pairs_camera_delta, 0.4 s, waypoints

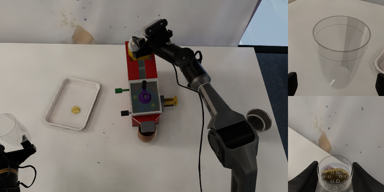R -13 -212 787, -62 -49 61, 76 -55 34, 39. L -447 168 730, -44 -42 80, 87 -42 25, 99. Camera 854, 1 -50 -86

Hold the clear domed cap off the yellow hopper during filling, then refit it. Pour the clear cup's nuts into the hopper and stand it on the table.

R: position x=+0 y=+1 z=+2 rotation rx=-0.3 ry=+0.2 rz=-0.1 grip=-7 | L: position x=+1 y=-7 z=-4 rotation rx=+1.6 ry=+0.0 rz=+1.5 grip=+1
